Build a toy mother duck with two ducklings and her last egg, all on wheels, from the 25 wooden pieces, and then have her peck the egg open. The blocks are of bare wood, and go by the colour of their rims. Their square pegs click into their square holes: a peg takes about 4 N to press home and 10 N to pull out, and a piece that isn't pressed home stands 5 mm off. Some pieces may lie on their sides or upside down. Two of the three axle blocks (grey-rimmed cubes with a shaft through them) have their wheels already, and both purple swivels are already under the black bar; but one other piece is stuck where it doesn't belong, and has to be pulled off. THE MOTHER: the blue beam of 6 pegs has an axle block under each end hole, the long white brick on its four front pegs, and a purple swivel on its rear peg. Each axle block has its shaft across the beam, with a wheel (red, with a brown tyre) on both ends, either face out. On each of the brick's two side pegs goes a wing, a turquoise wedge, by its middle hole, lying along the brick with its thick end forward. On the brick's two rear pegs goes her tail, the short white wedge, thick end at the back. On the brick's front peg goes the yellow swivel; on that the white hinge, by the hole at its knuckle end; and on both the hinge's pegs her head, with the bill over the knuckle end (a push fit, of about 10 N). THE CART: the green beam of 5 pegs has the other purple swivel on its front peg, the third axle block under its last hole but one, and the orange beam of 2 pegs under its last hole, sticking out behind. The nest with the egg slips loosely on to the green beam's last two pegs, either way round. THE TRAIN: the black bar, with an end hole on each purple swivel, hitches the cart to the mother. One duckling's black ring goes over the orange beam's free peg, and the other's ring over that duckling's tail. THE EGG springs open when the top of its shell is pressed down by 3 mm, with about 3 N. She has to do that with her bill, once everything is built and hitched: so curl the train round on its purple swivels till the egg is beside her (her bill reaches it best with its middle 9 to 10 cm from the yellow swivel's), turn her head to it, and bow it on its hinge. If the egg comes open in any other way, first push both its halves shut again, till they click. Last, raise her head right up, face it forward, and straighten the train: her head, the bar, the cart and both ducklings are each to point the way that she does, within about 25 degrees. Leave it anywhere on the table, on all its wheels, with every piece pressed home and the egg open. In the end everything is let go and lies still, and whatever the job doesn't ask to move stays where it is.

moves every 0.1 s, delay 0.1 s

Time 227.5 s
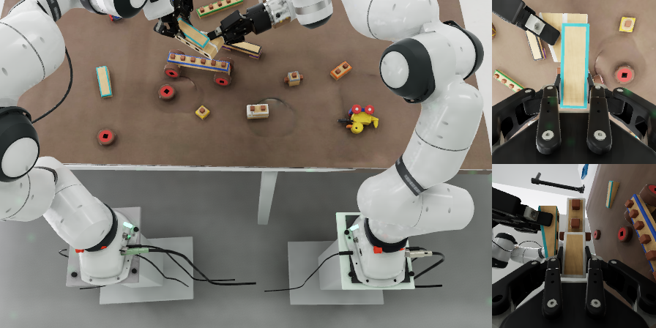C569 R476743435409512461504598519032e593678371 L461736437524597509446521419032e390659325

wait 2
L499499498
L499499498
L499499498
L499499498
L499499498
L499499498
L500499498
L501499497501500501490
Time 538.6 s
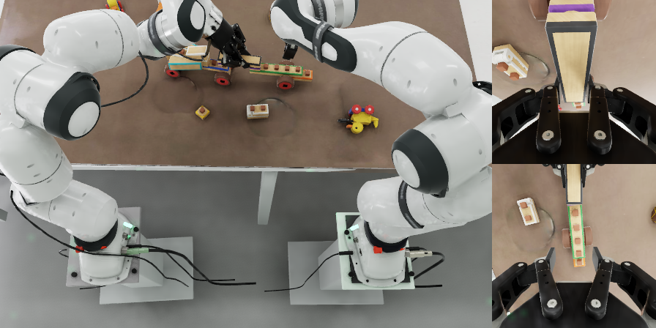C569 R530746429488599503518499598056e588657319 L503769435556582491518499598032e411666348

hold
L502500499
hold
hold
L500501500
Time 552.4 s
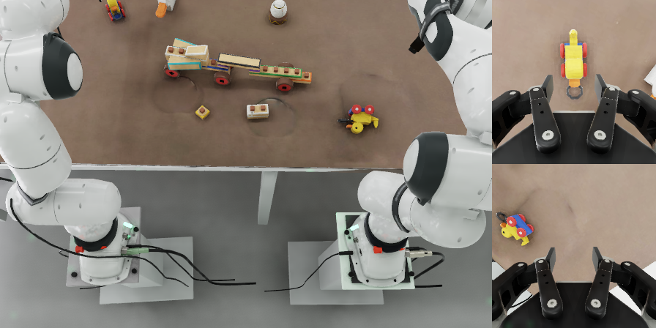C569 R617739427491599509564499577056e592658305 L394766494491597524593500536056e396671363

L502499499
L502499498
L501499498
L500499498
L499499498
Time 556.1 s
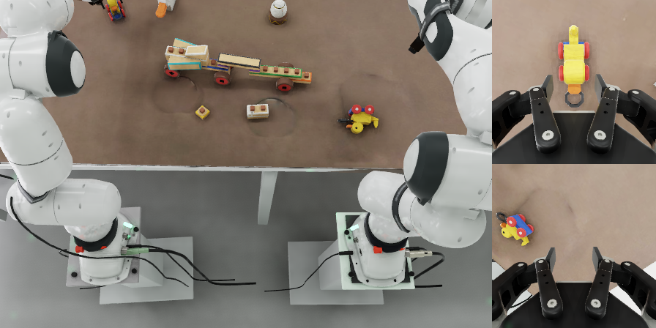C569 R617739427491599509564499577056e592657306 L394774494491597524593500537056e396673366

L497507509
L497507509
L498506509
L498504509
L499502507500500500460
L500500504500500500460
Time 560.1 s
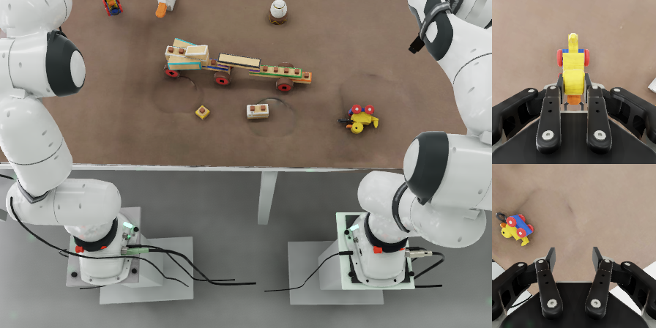C569 R617739427491599509564499577056e592657306 L393767496490597523593501538027e396673365

L517458497500506499490
L530471493500511499490
L540482490500514499490
L541491489500515499490
L544497486500516499490
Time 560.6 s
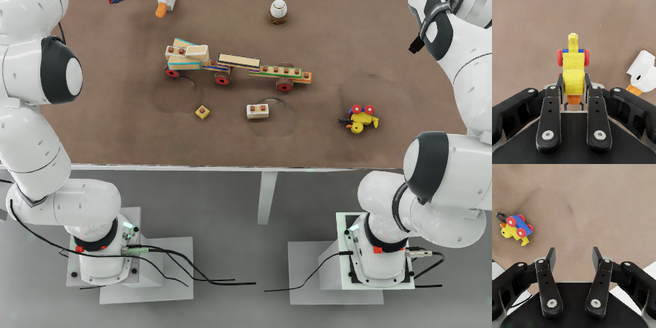C569 R617739427491599509564499577056e592657306 L401753494491597525595501531027e397669360

L544499483500516499490
L545499482500517499490
L534499486500513498490
L535499486501514498490
L537499487501515497490
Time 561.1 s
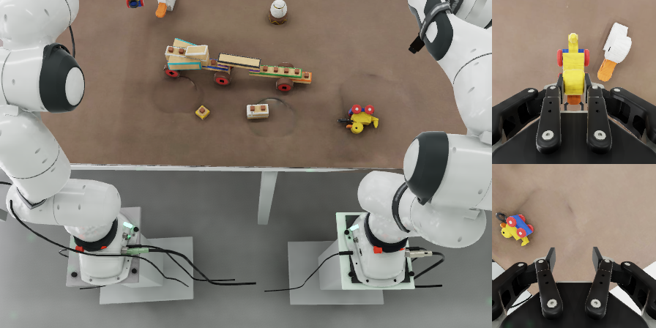C569 R617739427491599509564499577056e592657306 L416751488495597524599502514027e399667356

L543499485501516497490
L537499489501513497490
L539498489501513496490
L541498488501515496490
L546498486501516496490
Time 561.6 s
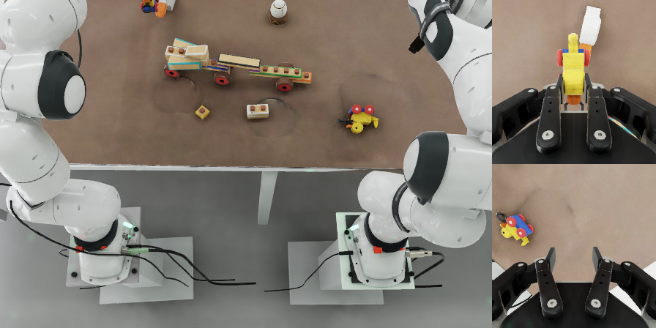C569 R617739427491599509564499577056e592657306 L429751483497597524600503499027e401666352

L537499489501513496490
L539499489501513495490
L541499488501514495490
L546500487501516495490
L538500490502513495490
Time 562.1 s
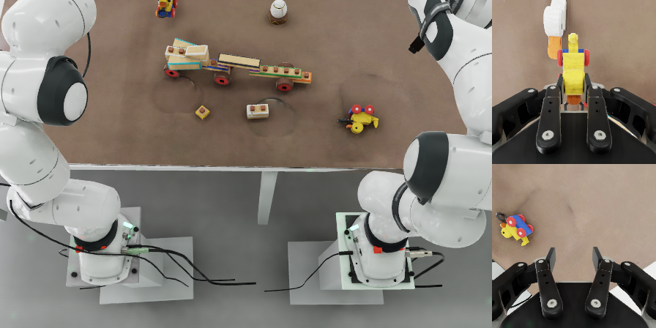C569 R617739427491599509564499577056e592657306 L443750477501597523598503483027e403665350

L540500489502514495490
L541499489501514495490
L546499487501516495490
L538499490501513496490
L540499490501513496490
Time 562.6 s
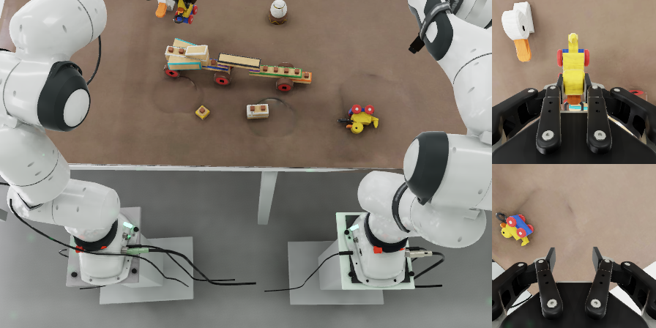C569 R617739427491599509564499577056e592657306 L457750472506597523594502467027e405665349

L541499490501514495490
L546499488501516495490
L538499492501513495490
L541499492501513495490
L543499492500514495490
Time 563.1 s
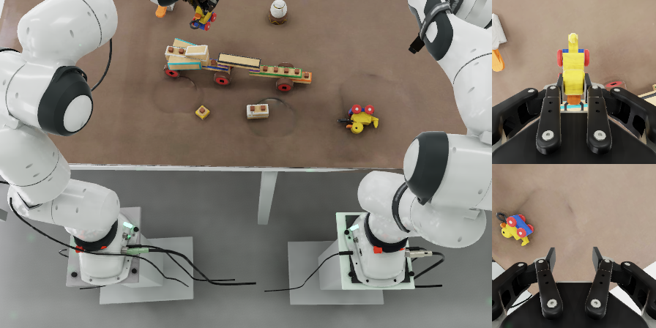C569 R617739427491599509564499577056e592657306 L470750466509597522588503453027e407665348

L549500491500516495490
L542500495500513495490
L545501496500513495490
L547502497499514494490
L553503496499516494490
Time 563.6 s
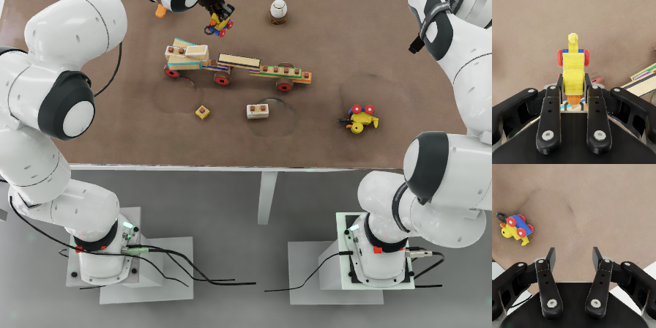C569 R617739427491599509564499577056e592657306 L482749459512597521580503440027e409665348

L546504500498513494490
L548505500498513495490
L550505499498514495490
L555505496498516495490
L546505498498513496490
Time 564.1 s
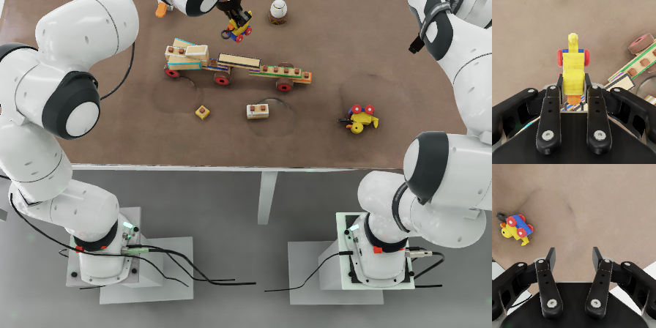C569 R617739427491599509564499577056e592657306 L496749454516597519569503428027e411666350

L546505498497514496490
L547505498497514496490
L552504496498516497490
L544505499498513497490
L546506498498514497490
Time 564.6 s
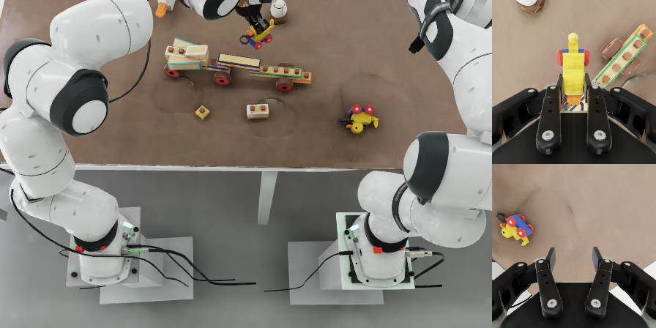C569 R617739427491599509564499577056e592657306 L511749449520597515557501418027e415669353

L547507499498515497490
L551507498499516498490
L542507501499513498490
L544509501499513498490
L546510501499514498490
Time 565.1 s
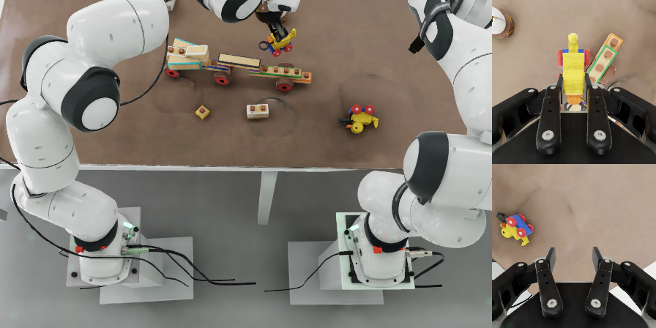C569 R617739427491599509564499577056e592657306 L525750443523597511544500410027e420673357

L550511499500516498490
L542510502500513498490
L544511501499513498490
L546512500499514498490
L551513499499516498490
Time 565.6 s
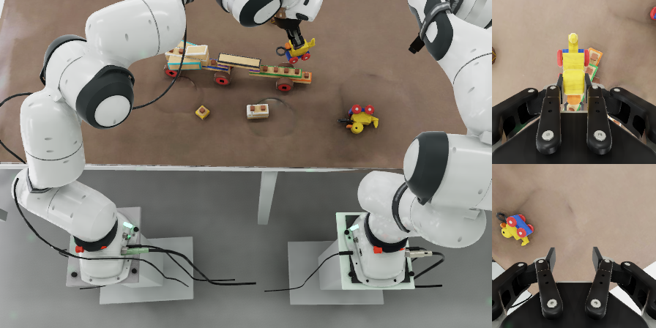C569 R617739427491599509564499577056e592657306 L538752438524597507530499404027e426678362

L543512501499513498490
L545513501499513498490
L546514501499514498490
L551514499499516498490
L543512501499512497490
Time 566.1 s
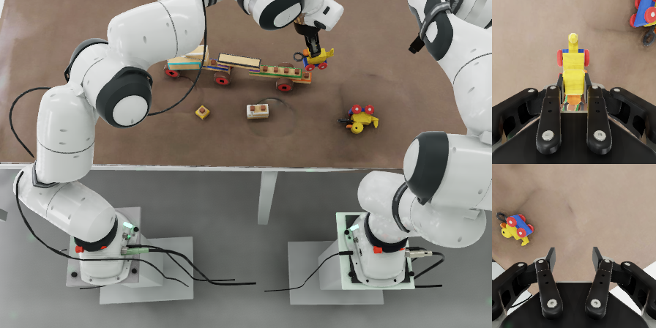C569 R617739427491599509564499577056e592657306 L551754433524597503514499401027e434686365

L545516500499513497490
L546518500499514497490
L540517501499513497490
L532521503499511497490
L522526505499509497490
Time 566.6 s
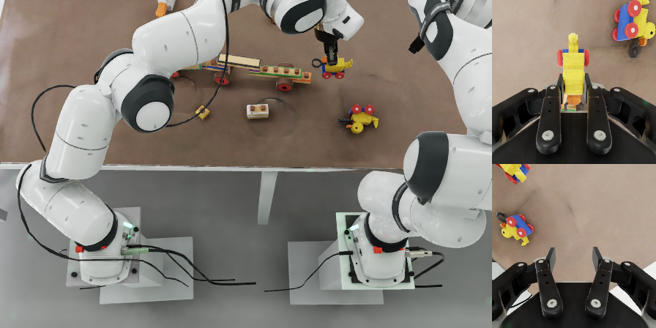C569 R617739427491599509564499577056e592657306 L564757428525597498499499400027e444696368

L507529508500507498490
L496528510500505498490
L492524510500503497490
L493518510500502497490
L492515507500502497490
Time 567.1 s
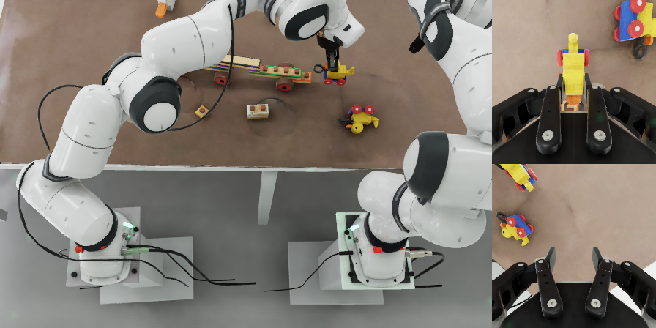C569 R617739427491599509564499577056e592657306 L565765428524597496493498400027e446700369

L491512505501502497490
L492510504501502497490
L491509503501502498490
L491509503
L494507503500502497490
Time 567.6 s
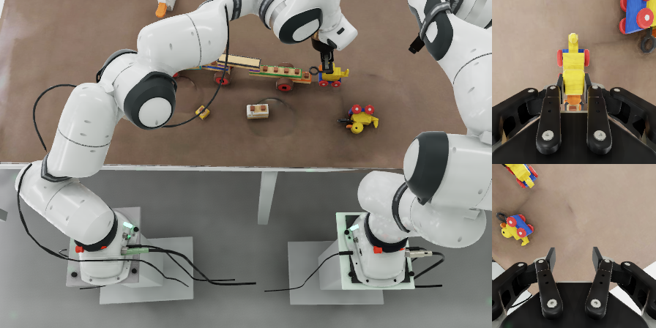C569 R617739427491599509564499577056e592657306 L563769429524597496493498400027e443698370

L494507504500502497490
L494508504500501497490
L495507504500501497490
L497505503500501497490
L499503503500502497490
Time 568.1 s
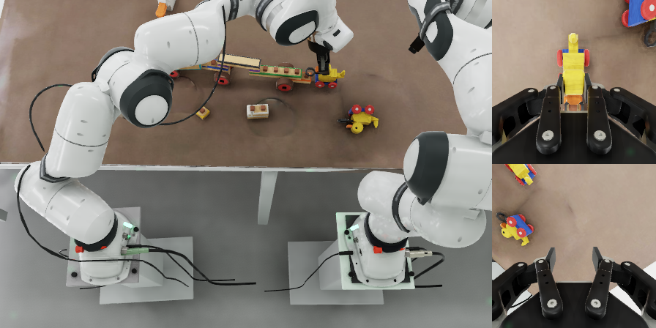C569 R617739427491599509564499577056e592657306 L560771429524597496493498400027e442697371

L500502503500502497490
L500502503500501497490
L500502504500501497490
L500502503500501497490
hold
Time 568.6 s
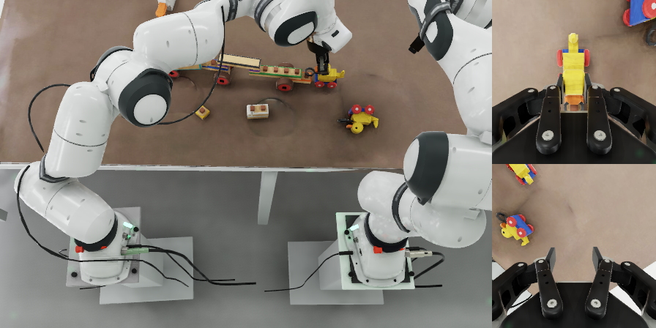C569 R617739427491599509564499577056e592657306 L560771430525597497492499400027e441696371

hold
L501499498
L502499497
L502499498
hold
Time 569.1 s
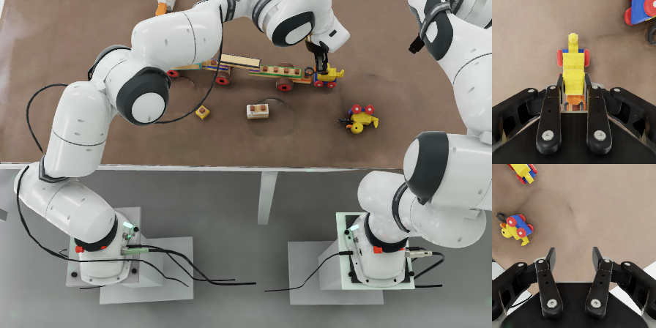C569 R617739427491599509564499577056e592657306 L560772430526596497491499400027e440696371

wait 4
L499501500
hold
L498502500500501500490
L497502500
L496502500
L495501500
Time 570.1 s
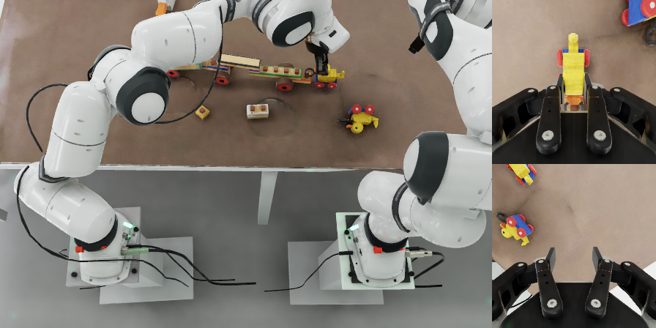C569 R617739427491599509564499577056e592657306 L560772430527596496491498400027e440696371

L494501500500501500490
L494501499
L495501499
L496501499
L497500499
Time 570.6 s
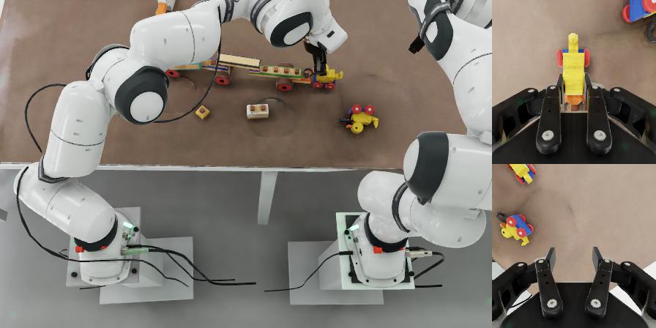C569 R617739427491599509564499577056e592657306 L559773430527596496490498401027e439695371

L498500499
hold
hold
hold
hold
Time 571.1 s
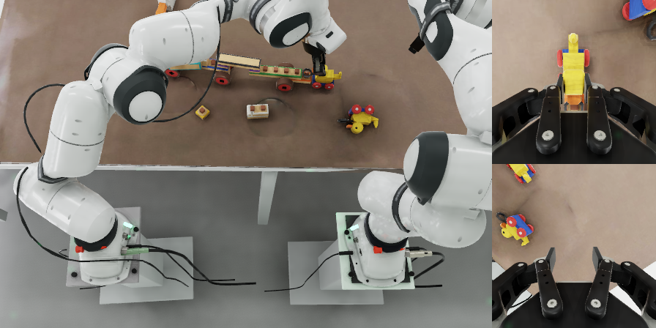C569 R617739427491599509564499577056e592657306 L558773430527596496490498401027e439695371

hold
hold
L500501500
L500501500
L500502500
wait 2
L501501500
L501501501
L501501501
L501502501
L501502501
L501502501
L501503501
L501503501
L501504501
L501505501
L501506501
L501506501
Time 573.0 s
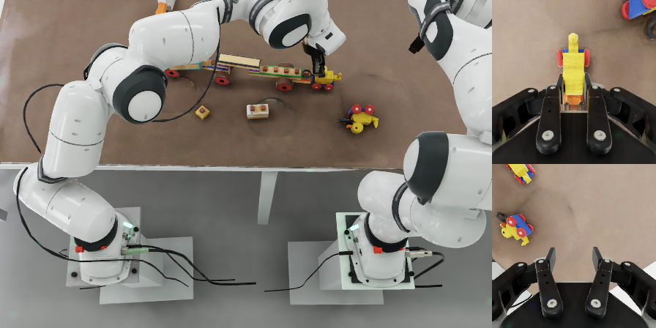C569 R617739427491599509564499577056e592657306 L558774429527596496490498401027e438694371

L501506502
L501506502
L501506502
L501506502
L501506502
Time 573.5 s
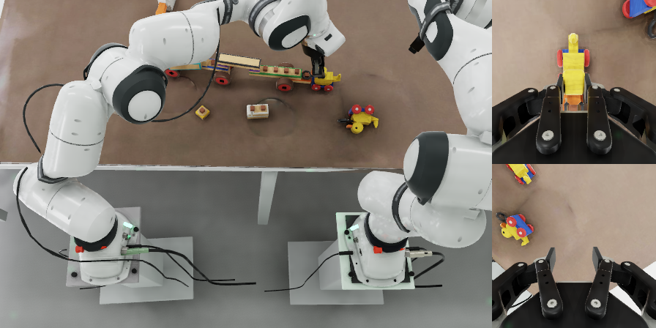C569 R617739427491599509564499577056e592657306 L558775429527596496490498401027e438694371

L501505502
L501505502
L501504502
L501504502
L502503502
L502503502
L502502503
L502502502
L501502502
L501502502
L501502502
L501502502
L501502502
L501502501
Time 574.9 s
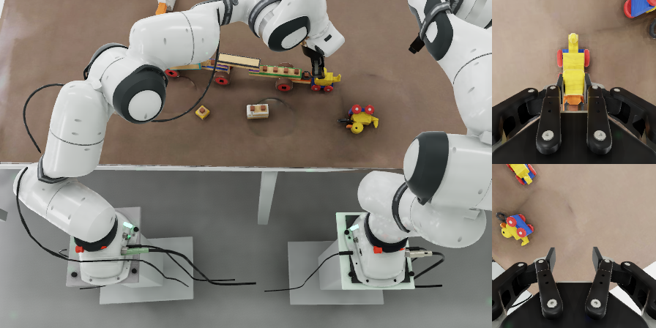C569 R617739427491599509564499577056e592657306 L558776429527596496490498401027e438695372

L500502501
L499502501
L499502501
L498502501
L498502501
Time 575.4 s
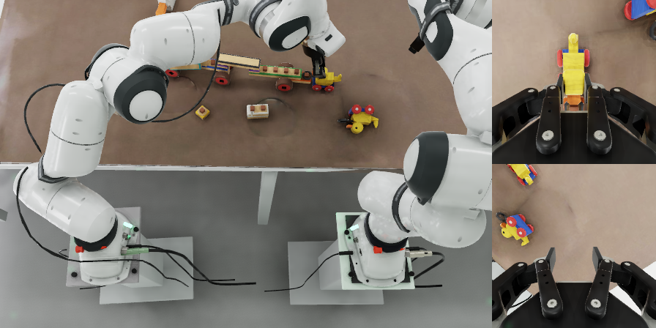C569 R617739427491599509564499577056e592657306 L559776429528596495490498401027e439695372

L498502501
L498502501
L498502501
R499500500500502500500 L498502501500501502524
R497500499500504500500 L498502501500501502524
R494500499500510500500 L496499501500500502524
R490500499500514500500 L496493500500500501515
R485500499500519500500 L494479499
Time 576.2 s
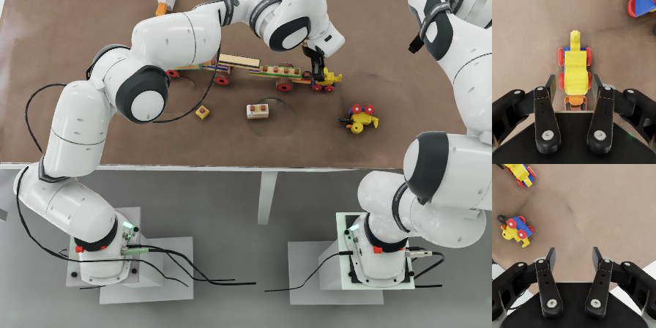C569 R616739427491599509568500574056e592657306 L559778430527596495490498401050e439696372

R482500498501523500500 L492467498
R481499497501525499500 L489458495
R481499496502526499500 L487452490
R483500495502524499500 L491458477502500501481
R485502494502522500500 L495466465504499501481
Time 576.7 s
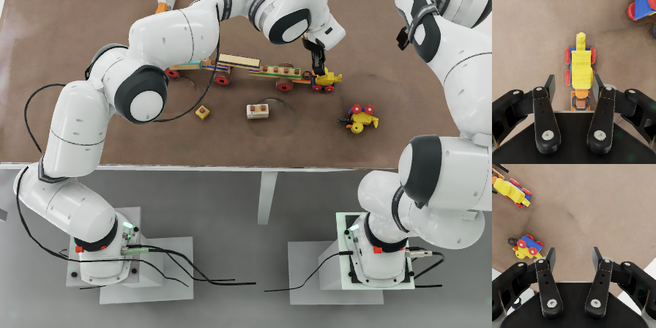C569 R610738428494599509585500552056e590658305 L558770432527596497490500401050e439695371

R489503494502517500500 L500482453505498501482
R493503495503513500500 L504495447507497502500
R495503495503509500500 L503501450508496502500
R496503496503506500500 L503504452509496502500
R497502497503504500500 L502504455510495501500
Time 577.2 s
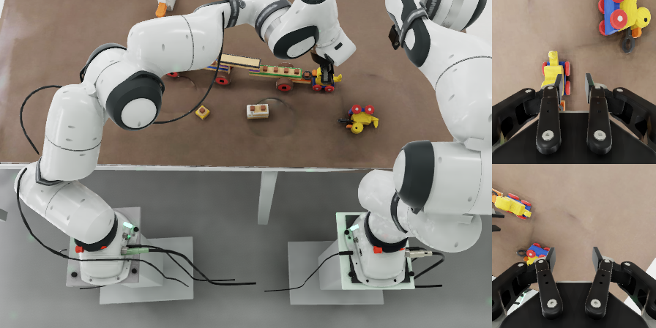C569 R607738427496599509593500537056e588658304 L563768418528596501489504401031e439689365

R497502497503502500500 L500503459510495501500
R497502498503502500500 L500504460511495501500
R497502498503502500500 L499503462510495501500
R497502497503502500500 L498501466509495501500
R497502497 L495498473508496500500
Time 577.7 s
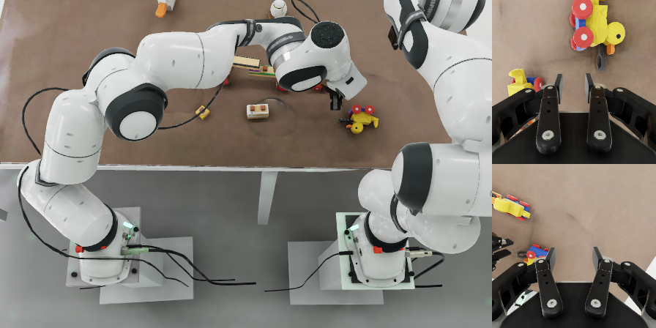C569 R607738427497599510594499535056e587658303 L569774403527596510491513401031e441686359

R497501498 L494497480507496500500
R498500500 L492497485507496500500
L492497488506496500500
R499500502 L492496488505496500500
R500500502 L492495489505496499500
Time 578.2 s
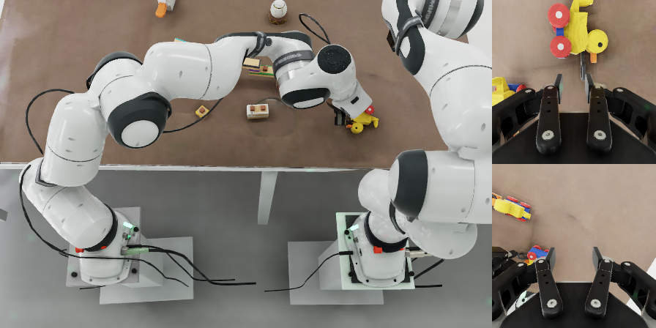C569 R606739426497599513594498534056e586659300 L572777397527595515491518402031e443685356

R500500502 L492494491505496499500
R500500502 L492495492504497499500
R500500502 L492496493504497499500
R500500502 L493496495504497499500
R500500502 L492495496503497499500
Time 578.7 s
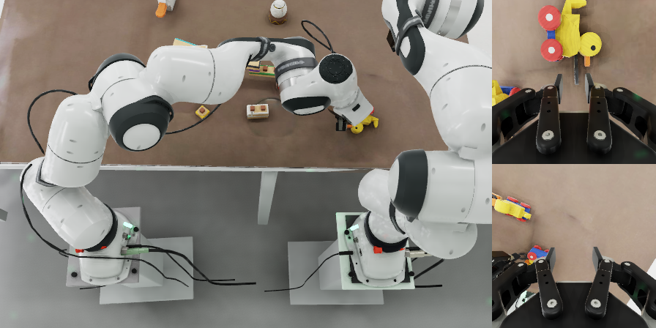C569 R606739426497599513594498534056e586659300 L573779394527595517492520402031e444686355

R500500502 L492493496503497499500
R500500502 L492492497502497499500
R500500502 L492492497502497499500
R500500502 L492492497502497499500
R500500502 L492492496502497500500
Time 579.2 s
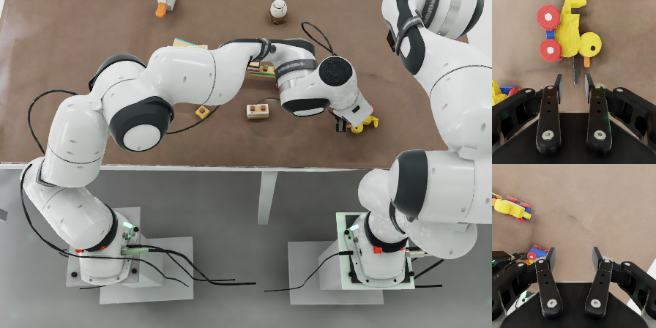C569 R606739426497599513594498534056e586659300 L573779394527595518493520402031e444685354

R500500502 L491493496
R500500502 L493494497
L495497499
L498500500
L500502501
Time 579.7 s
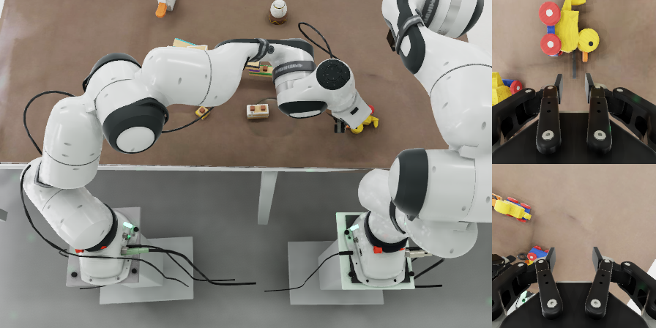C569 R606739426497599512594499534056e586659301 L570777393527594520495522403031e442683353

L502503501
L502502501
L503502500
L503502500
L503502500
L503502500
L503502500
L503502500
L503502500
L503501500
L503501501
L503500501
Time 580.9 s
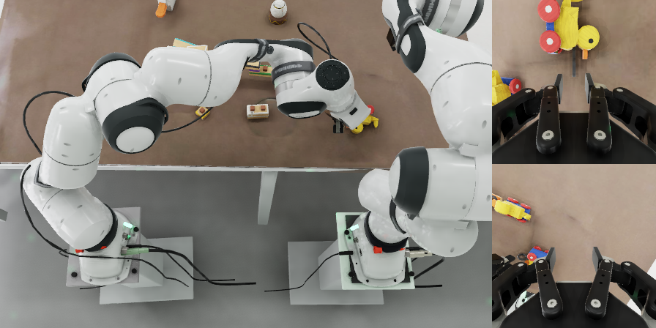C569 R606739427497599512594499534056e586659301 L570778393526594520495522403031e442683353

L503500501
L502499501
hold
hold
hold
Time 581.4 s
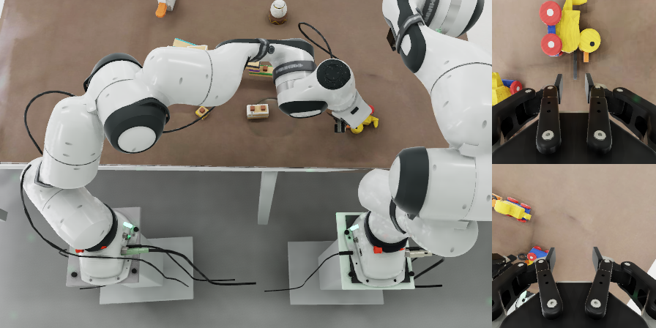C569 R606739427497599512594499534056e586659301 L571778394527594520495522403031e443683353

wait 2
L499503500
L500505500
L502512501
L504516502
L505515503
L506514504
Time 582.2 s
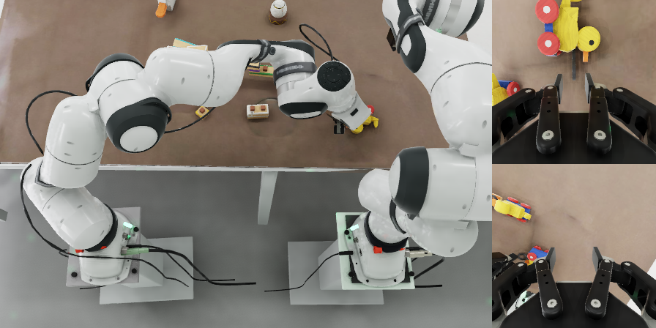C569 R606739427497599512594499534056e586659301 L571780394526595520494522403031e444684354

L506512505
L506510505
L506509505
L506507504
L506507504
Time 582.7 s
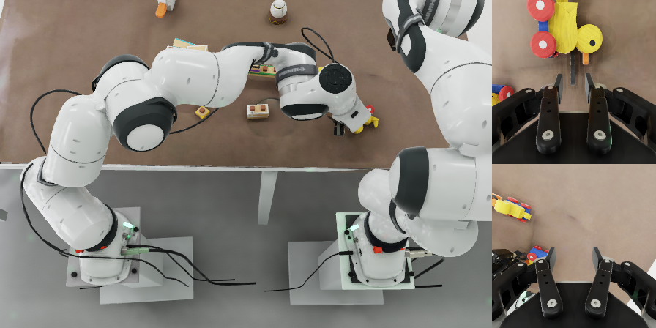C569 R606739427497599512594499534056e586659301 L572785394525595519494521403031e446687355

L506507504
L506505503
L505503503
L505501503
L504500503
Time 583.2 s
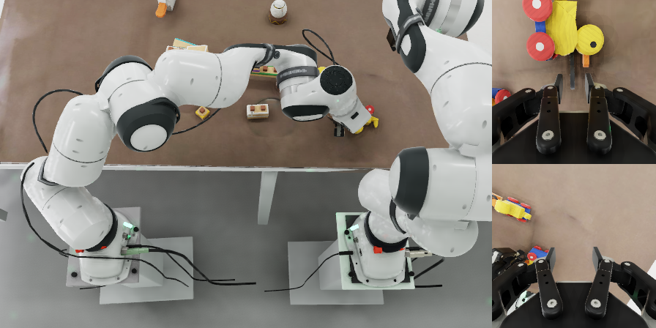C569 R606739427497599512594499534056e586659301 L572787395524595519493521403031e447688356

L504500503
L504500502
L503500502
hold
L500500500500500499469
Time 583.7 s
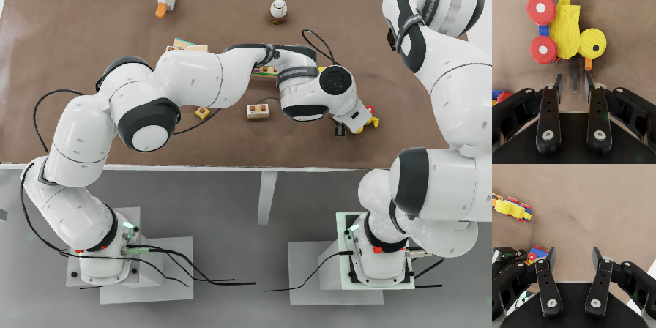C569 R606738426497599512594499534056e586659301 L573787395526594520494522403031e447689356

L500500500500500500469
L499500500500500500471
L499500500500500500488
L498500500500500500494
L498500500500500500494
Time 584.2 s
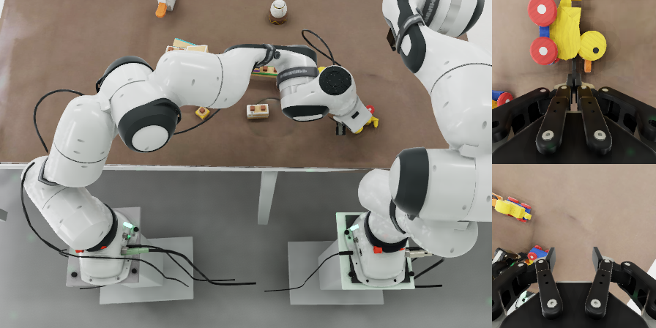C569 R606738426497599512594499534056e586659301 L574787395527594520495522403006e447689356

L498500500500500500494
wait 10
L498500499
L498500499
L498500499
L498496499
L498493499
R495500500500501502488 L498483499
R489499500499502503488 L498472499
R474497499499506507488 L494461501498499499494
R460495500498511511500 L489454501497499499494
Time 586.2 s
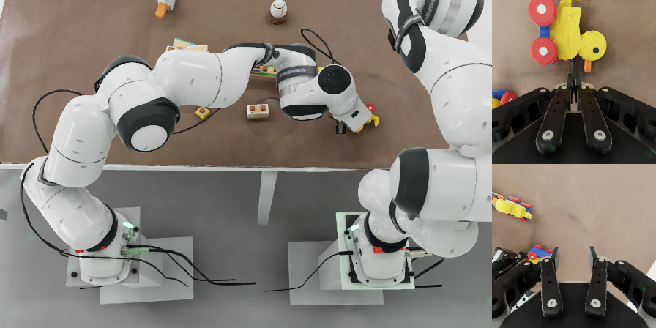C569 R605739426496599512594500534045e586659301 L574785396527594521495523403006e446688356

R465494501499510510500 L489462500496499499494
R461492502499511511500 L482468500493498498494
R457490502498512512500 L477474500490497497494
R454490503498513513500 L475478500488497496494
R450489503498513513500 L470477504487497493494
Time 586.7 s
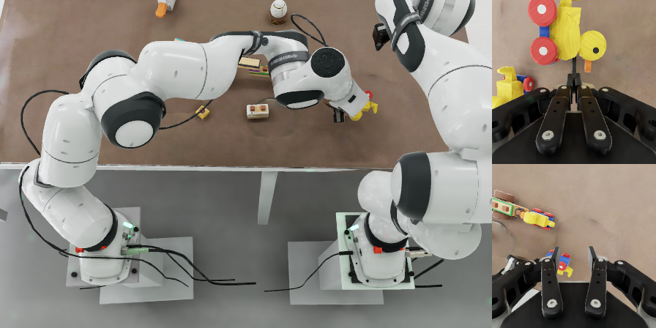C569 R593738425485598511597512523044e587659300 L569774400529594519501519402006e440682355

R448489503498514514500 L467477506486496491494
R450489502498513513500 L467478506486496490494
R450489502497514513500 L465477507486495490494
R449489502497514514500 L465476507487495489494
R451490502497514513500 L468476506488495490494
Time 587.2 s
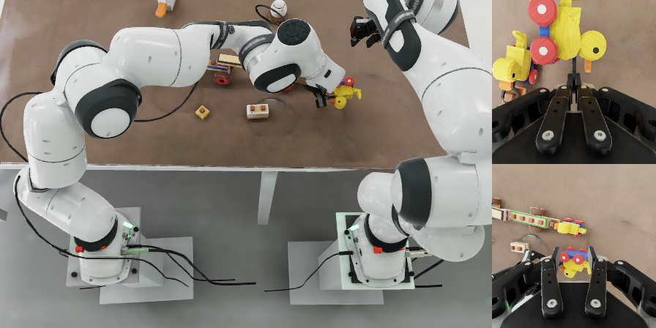C569 R575736425471595511596528508044e587659299 L556770405536593506511502401006e429676356

R451490502497514514500 L468476507488495489494
R450490502498515514500 L468475507487495489494
R453491503498514513500 L471475507488495489494
R452492504499515513500 L470474509489495489494
R451493504499516513500 L470473509488494488494
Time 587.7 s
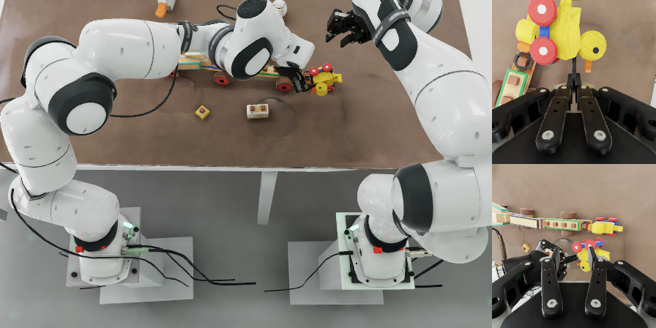C569 R557733425458590512590543493044e587659298 L543765411546589495520484403006e418670355

R454494503499515513500 L472473507489495488494
R454495502499515513500 L471472507488495489494
R453494502499516513500 L470471507488495489494
R456494502499516512500 L474470506489496489494
R455495502498516512500 L473468507488496487494
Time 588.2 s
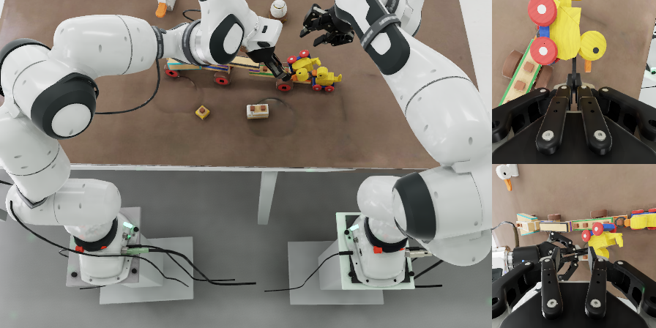C569 R540730426446582518580557479044e587660296 L529761417556582488529467410006e411667351

R454496503498516513500 L472467508488495486494
R459497503498514511500 L477468506489496487494
R465501504499512509500 L476467508490496487494
R471503505499510508500 L479466507490496486494
R475504507499509507500 L481466508491496486494
